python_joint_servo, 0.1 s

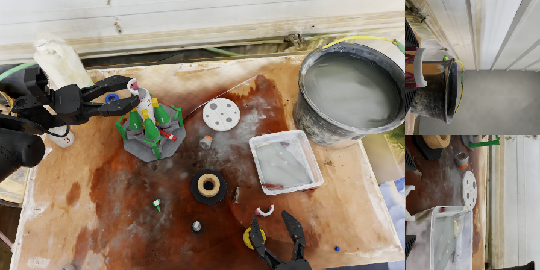R joints 8 -64 78 -122 -13 -30 -71, 253 -186 48, 96 13 -26, 13 -99 0, 73. L joints -71 50 -100 -64 90 -31 -64, 544 135 226, 19 -98 2, -98 -19 2, 45. Camera 155 -5 761, 44 -3 -90, -7 -100 0
right.servo_j([0.131, -1.124, 1.369, -2.136, -0.232, -0.521, -1.243])
right.gripper.move(0.073)
left.servo_j([-1.247, 0.873, -1.743, -1.123, 1.570, -0.537, -1.119])
left.gripper.move(0.045)

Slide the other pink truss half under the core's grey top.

right.servo_j([0.118, -1.107, 1.363, -2.108, -0.251, -0.528, -1.225])
right.gripper.move(0.072)
left.gripper.move(0.000)
